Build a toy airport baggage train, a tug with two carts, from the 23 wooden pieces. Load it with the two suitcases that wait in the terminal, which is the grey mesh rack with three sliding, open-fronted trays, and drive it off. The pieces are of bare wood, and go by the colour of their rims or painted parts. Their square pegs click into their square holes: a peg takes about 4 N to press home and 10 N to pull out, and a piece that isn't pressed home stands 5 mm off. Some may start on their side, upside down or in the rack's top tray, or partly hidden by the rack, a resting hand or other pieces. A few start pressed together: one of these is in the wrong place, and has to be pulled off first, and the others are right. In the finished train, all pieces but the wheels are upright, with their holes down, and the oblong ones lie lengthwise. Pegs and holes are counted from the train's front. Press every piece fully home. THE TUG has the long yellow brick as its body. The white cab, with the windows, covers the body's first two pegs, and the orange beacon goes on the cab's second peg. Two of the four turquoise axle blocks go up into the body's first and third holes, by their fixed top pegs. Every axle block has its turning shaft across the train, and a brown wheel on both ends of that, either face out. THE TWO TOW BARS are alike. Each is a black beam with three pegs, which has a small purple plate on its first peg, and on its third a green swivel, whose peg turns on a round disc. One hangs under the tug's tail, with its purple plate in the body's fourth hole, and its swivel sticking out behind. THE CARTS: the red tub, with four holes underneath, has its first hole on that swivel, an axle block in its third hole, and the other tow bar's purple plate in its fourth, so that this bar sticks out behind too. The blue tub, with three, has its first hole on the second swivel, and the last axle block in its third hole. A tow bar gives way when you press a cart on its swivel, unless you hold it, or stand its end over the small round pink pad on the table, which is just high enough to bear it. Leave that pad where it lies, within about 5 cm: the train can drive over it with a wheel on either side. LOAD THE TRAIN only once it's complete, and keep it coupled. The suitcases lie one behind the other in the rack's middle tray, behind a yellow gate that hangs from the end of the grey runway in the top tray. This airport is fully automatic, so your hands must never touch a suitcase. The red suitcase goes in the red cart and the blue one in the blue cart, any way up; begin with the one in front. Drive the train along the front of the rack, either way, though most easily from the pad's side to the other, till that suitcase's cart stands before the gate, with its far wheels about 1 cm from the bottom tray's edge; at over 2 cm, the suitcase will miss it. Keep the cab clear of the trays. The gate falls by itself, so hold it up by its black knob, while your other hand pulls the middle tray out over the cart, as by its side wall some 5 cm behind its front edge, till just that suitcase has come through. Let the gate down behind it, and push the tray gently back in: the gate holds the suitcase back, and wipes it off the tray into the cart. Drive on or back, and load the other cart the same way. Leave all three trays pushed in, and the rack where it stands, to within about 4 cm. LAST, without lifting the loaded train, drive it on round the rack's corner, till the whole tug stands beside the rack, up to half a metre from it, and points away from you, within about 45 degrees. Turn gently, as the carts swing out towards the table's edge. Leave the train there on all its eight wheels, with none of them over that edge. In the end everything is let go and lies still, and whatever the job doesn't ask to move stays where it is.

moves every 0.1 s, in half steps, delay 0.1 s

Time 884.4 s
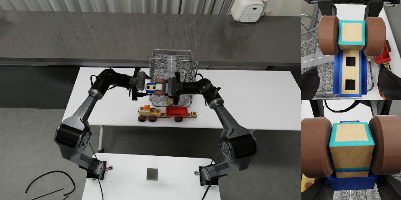C558 R511668371425555537508452587052 L497661368578559522489547412071

L499506501
L500506500
L507514504501498501500
L516522507502496504500
L524526509503494506500
L524526509503494506500
L520524511502494504500
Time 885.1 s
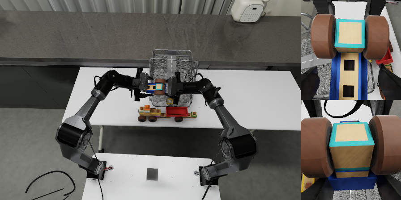C558 R512668371425555537508452587052 L501664369577560524490547413071

L516520510
L509514508
L506512506
L506510506
L509512505
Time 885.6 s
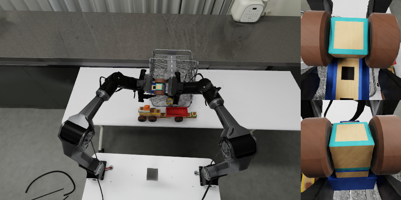C558 R512668371425555537508452587052 L504667370576560525491547412071

L511512505
L507508504
L503504503
hold
hold
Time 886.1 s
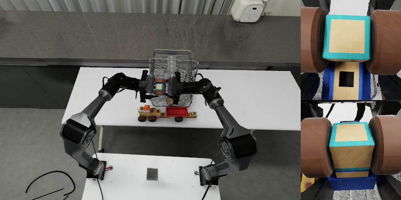C558 R512668371425555537508452587052 L506669371576561525491547412071

hold
hold
hold
hold
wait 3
L500496500
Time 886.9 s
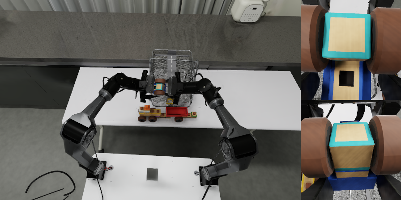C558 R512668371425555537508452587052 L506670371575561525491547412071

L500496500
L500496500
L500496500
L500496500
L500496500
L500496500
L500496500
L500496500
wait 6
L499498499500500500466
L499500499500500500466
L500500500500500500480
L500500497500500500487
L500500497500500500487
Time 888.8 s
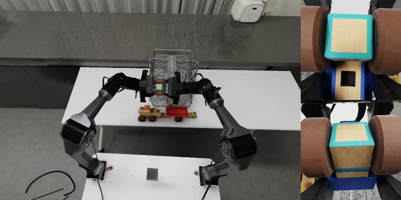C558 R511668371425555537508452587052 L506669371575561526492548412052

L500500497500500500487
L500500497
L499500499
L501502499
L501502499
R499500501500502500523 L500502500
R499500501500502500523
R500502500500502500516
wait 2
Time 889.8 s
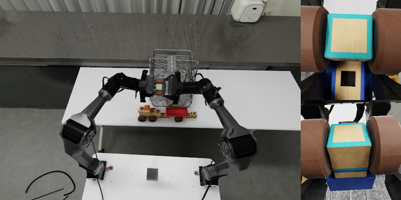C558 R512667371425554538509452587073 L506669371575561526492548412052

R500504500
R500506500
R499506499
R499506499
R508500494
R518494490
R531486482
R539482476
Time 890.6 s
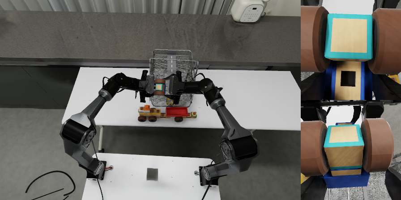C558 R513665371425554539510451587074 L506670371575561526491548413052

R542480471 L500498500493494496490
R545480471497496497500 L499498499484488493490
R545480471498496496500 L500498497473482488490
R546480472498496496500 L501498496464478482490
R540484478498498496460 L501496496460474481490
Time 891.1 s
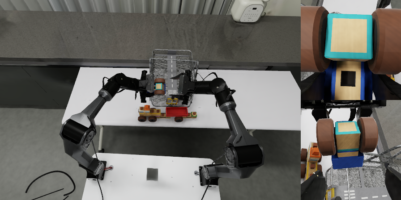C558 R522659366425553540511451586074 L506670371575561525498541409052

R534488485498500496460 L501496493457474481490
R517498491493502502464 L501496493456474480490
R503504494486504506483 L500498492456476480490
R494510497479506510494 L500496492456476480490
R490508496478506515500 L501496490456476480490
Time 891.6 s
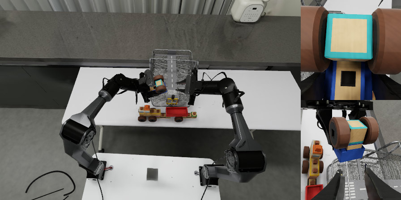C558 R527655363425553540514453587025 L506670370578558524519514403052

R487508496475508518500 L501496487456478480490
R486508498474508519500 L501496487456478480490
R487510496471508519500 L500494489454478481490
R486512495469508521500 L500494489454478481490
R483512495468510522500 L500494489454480481490
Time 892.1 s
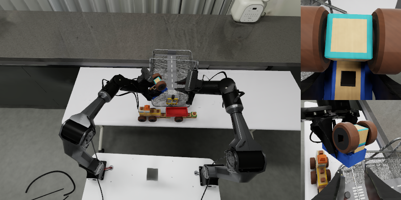C558 R526653363422549539525467591024 L507669369580555523537484408052

R483512495467510521500 L501496487454480481490
R483510495465510522500 L501494487454482481490
R484508496467510523500 L501494487454482481490
R483508495467508523500 L501494487454482481490
R483508495467508523500 L502494486454482481490
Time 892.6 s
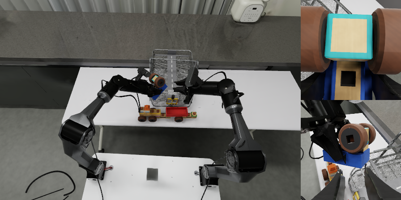C558 R524653362419545538537489592024 L507669369583552521548455425052

R481508493464508524500 L501494484454484481490
R481508493464508524500 L501492484454484481490
R481508493462508525500 L500492486454484481490
R481508493462508525500 L502492486454484481490
R481506493462508525500 L502492486454486481490
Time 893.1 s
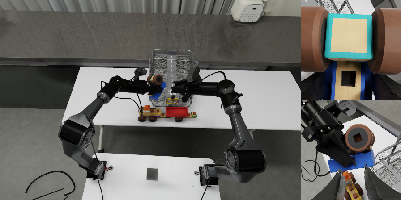C558 R521652361416539536546518587024 L507668368585548521552429453052

R481504493464508524500 L502492486454486481490
R483504495464508524500 L501490484454486481490
R484504496464506524500 L501490484451486481490
R484504496462506525500 L501490484451488481490
R484504496461506524500 L501490484453488480490
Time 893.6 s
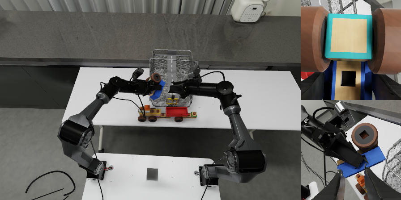C558 R520650360413534535548541578024 L507668368587545521549415481052

R484506496462506522500 L502492483453488480490
R484506496462504522500 L502492483453488480490
R483506498464504524500 L502490483453490480490
R486506498465504522500 L501488484453490480490
R486506498465504522500 L501488484453490480490
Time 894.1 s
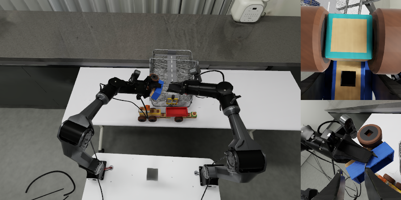C558 R518649360411529534545564562024 L507667368589541521539409514052

R486508498465504522500 L501488482453492480490
R486506498467502521500 L502488480453492480490
R486506498467502521500 L502486480451492479490
R487504496468500519500 L504486482451494479490
R487506496469500518500 L504486482451494479490
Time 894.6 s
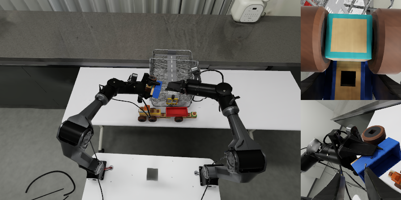C558 R517647360409524535538581544024 L507666368590537522525414546052

R487508496471500516500 L502486480451494479490
R487508496472500518500 L502488480450494477490
R489508497474500516500 L502486480450496477490
R489508497475498515500 L502486480450496477490
R486508498482496510500 L502484480450496477490
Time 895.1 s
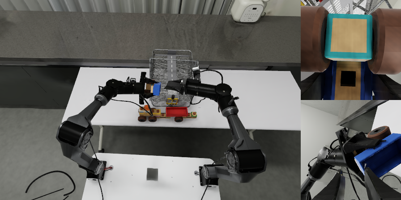C558 R516646360409520536530591527024 L507665368592533522508431572052

R483512498489494506500 L502484480450498477490
R482514499494494503500 L502484480451498476490
R479516502496494502500 L502484480451498476490
R477518503496494502500 L504482479450498474490
R477518503496494502500 L504480479450498474490
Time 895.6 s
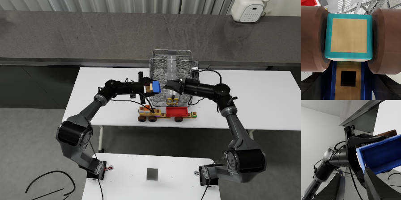C558 R514646360408518535528593523024 L506664369593529524491455589052

R479516505496494502500 L502482477454500476490
R480514503497494503500 L502482477460502478490
R484512502499494501500 L504484479474506484490
R489510500 L505486477484510488490
R490512499500494500500 L505488477491512489490
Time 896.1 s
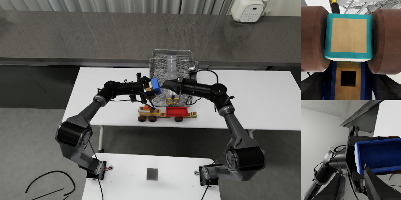C558 R512647361408518535527594522024 L506663369593526525481478596052

R491512497500494500500 L505488477493512490490
R491512497500494500500 L505488477493512490490
R490512496500494500500 L505488477494514492490
R490512496500492500500 L505488477494514492490
R490512496499492499500 L505488477494514492490
R490512496499492499500 L508488477494514492490
R490512496500492500500 L508488477494514492490
R490512496499492499500 L507490479496512493490
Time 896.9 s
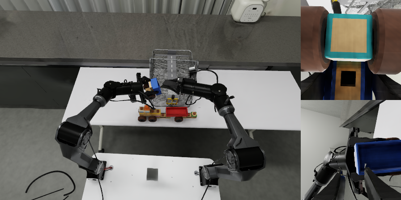C558 R512647361408518536527594522024 L506663369594525524481479596052

R489512495499492499500 L507490481496510493490
R490512496497492500500 L505490483496510493490
R491512495499492499500 L505490483496510493490
R491512495499492499500 L505490483496510493490
R490512493500492500500 L507490481496510493490
R490512493500492500500 L505490483496510493490
R489512495500492500500 L505492486497508494490
R490512493499492499500 L505492489497508494490
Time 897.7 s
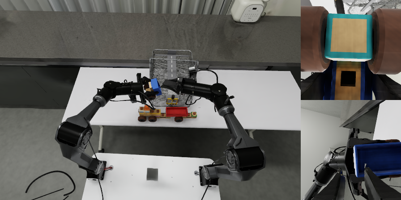C558 R512647361408518536527594521024 L506662368594525522482480596052

R491512495499492499500 L505492489497508494490
R491512495500492500500 L505492489497508494490
R490512493500492500500 L505494489497506494490
R490512493499492499500 L504494490498506496490
R490514493499492499500 L504494490498506496490
R490512493500492500500 L504496490498506496490
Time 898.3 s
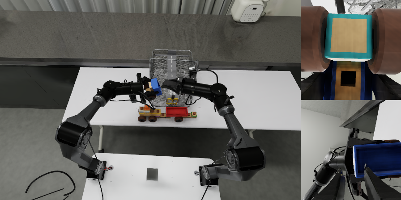C558 R512647361408518536527594521024 L506662368594524522482481597052

R490512493500492500500 L504496490498506496490
R490514493499492499500 L504496490498506496490
R490512493499492499500 L505496489498506496490
R490512493500492500500 L504496490498506496490
R491512495500492500500 L504496490498506496490
R491512495500492500500 L504498490497506497490
R490512493500492500500 L504498490497506497490
R489512495499492499500 L504498490497506497490
R490514493499492499500 L503498491499506499490
R490512493500492500500 L503498491499506499490
R491512495500492500500 L503500491499506499490
R491514495499492499500 L503498491499506499490
R490512493499492499500 L503498491499506499490
R490512493500492500500 L503500491
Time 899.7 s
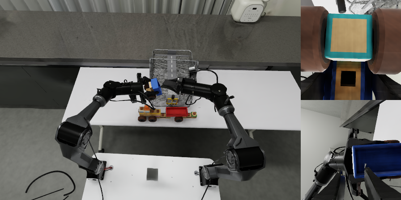C558 R512647361408518536527594522024 L506661367595523522483481597052

R489514495500492500500 L503500491
R490514493499492499500 L503500491
R490514493499492499500 L503500491
R491512495499492499500 L503500491
R491514495499492499500 L503500494
R491512495499492499500
R490512493499492499500
R490512493499492499500
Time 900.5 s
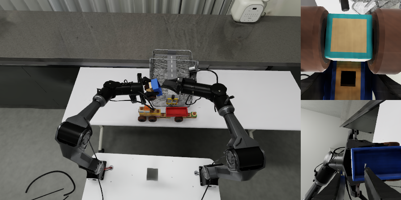C558 R512647361408518536527594522024 L506661366595523519485482597052

R490512493499492499500
R490512493500492500500
R490512493500492500500
R491512495500492500500
R491512495499494499500
R491512495499494499500
R491510495500494500500
R494510494500494500500
R494510494500494500500
R480516498499492499500
R465520499500490497500
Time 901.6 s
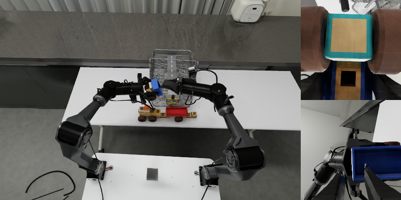C558 R511647361408518535527594522024 L506661366595523519485482597052

R458520504500492497500
R459516508501494496500
R466512509
R472510506
R480510503
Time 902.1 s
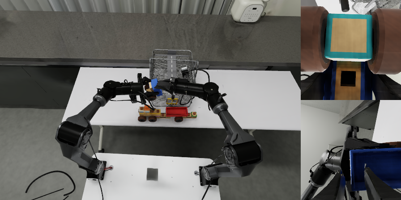C558 R504649362407519532527594522024 L506661366595523519485482597052

R482508502
R480506503
R480506503
R479506502
R483506500
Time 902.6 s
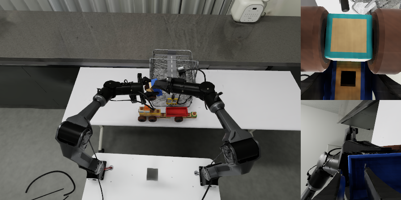C558 R501651364408520533528594521024 L506661366595523519485482597052

R487502499
R491502497
R493500496
R494500494
R496500496
R496500496
R494500494
R494502494
R494502494
R494502494
R494502494
R494502494
R496502496
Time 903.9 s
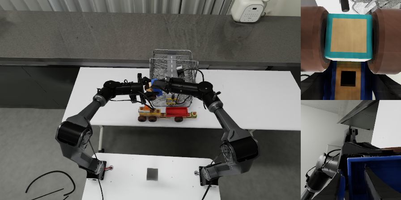C558 R500651365408520533528594521024 L506661366595523519485482597052

R496502496
R497500494
R497500494
R497500494
R497500494
R497500494
R497500494
R497500494
R497500494
R497500494
R498500496
hold
R499498499500500500500
R501496499
R503494500501502501500
R506492503501504501500
R506492503
R506494503
R506494503
R506494503
R506494503
R506494503
R504494501
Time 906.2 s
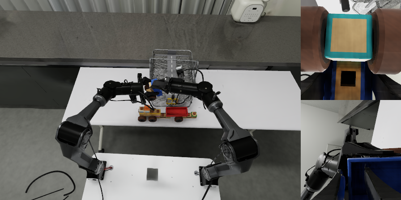C558 R500651364407520532528593523024 L506661366596523519485482597052

R503496503
R502500504
R503502506
R503502506
R503502506
R502502504
R502502504
R502502504
hold
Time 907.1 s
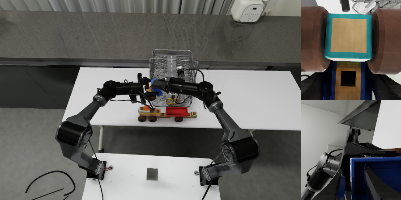C558 R500650364408519533528593523024 L506661366596523519485482597052

hold
hold
hold
hold
hold
R500500500497500500476
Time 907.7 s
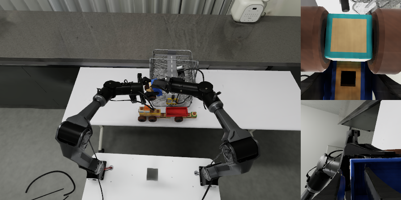C558 R500650365408519534528593523024 L506661366595523519485482597052

R500500500497500500476
R500500500500500500490
hold
hold
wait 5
L500500500500500500526
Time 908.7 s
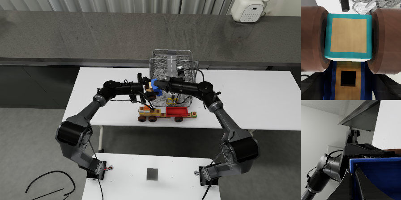C558 R500650365408519534528593522004 L506661366596523519485482597052

L500500500500500500526
L500500500500500500517
hold
hold
hold
